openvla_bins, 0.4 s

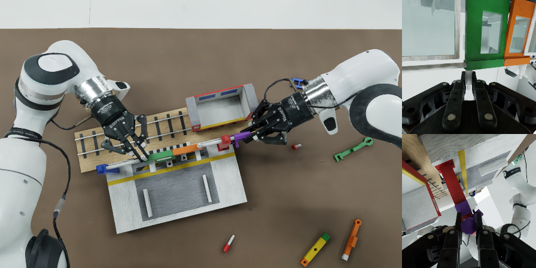R 119 4 716, -80 46 38, 21 82 -53, 19. L -143 54 679, 62 78 -8, 78 -60 15, 12. Camera 873, 1 -15 -99

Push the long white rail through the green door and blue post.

133 126 129 130 129 127 0 122 130 127 129 127 135 1
